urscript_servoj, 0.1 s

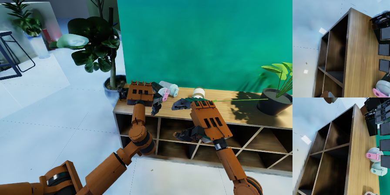R joints 87 -80 -103 -110 51 -4 -31, 457 -159 447, 11 41 -91, -84 52 13, 100, tips -130 -35 145, -205 -149 122, -184 -181 119, -157 -206 107. L joints -113 -114 -47 72 -106 51 -62, 604 -4 424, -14 -4 -99, 68 72 -12, 108, tips -132 42 141, -201 166 116, -176 195 115, -147 220 103. Torso joints 385. Base. Camera 82 1 935, 77 0 -63, 0 -100 0
servoj([1.5144, -1.3933, -1.8003, -1.9245, 0.8825, -0.0740, -0.5337]) # right
rq_move(32) # right
set_thumb([-0.130, -0.035, 0.145]) # right
set_index([-0.205, -0.149, 0.122]) # right
set_middle([-0.184, -0.181, 0.119]) # right
set_ring([-0.157, -0.206, 0.107]) # right
servoj([-1.9741, -1.9953, -0.8122, 1.2642, -1.8484, 0.8953, -1.0786]) # left
rq_move(26) # left
set_thumb([-0.132, 0.042, 0.141]) # left
set_index([-0.201, 0.166, 0.116]) # left
set_middle([-0.176, 0.195, 0.115]) # left
set_ring([-0.147, 0.220, 0.103]) # left
set_torso([0.385])
set_base([0.000, 0.000, 0.0000])

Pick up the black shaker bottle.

set_thumb([-0.130, -0.034, 0.145]) # right
set_index([-0.204, -0.148, 0.123]) # right
set_middle([-0.185, -0.182, 0.119]) # right
set_ring([-0.156, -0.206, 0.107]) # right
set_index([-0.202, 0.166, 0.116]) # left
set_middle([-0.176, 0.196, 0.114]) # left
set_base([0.009, 0.002, 0.0050])
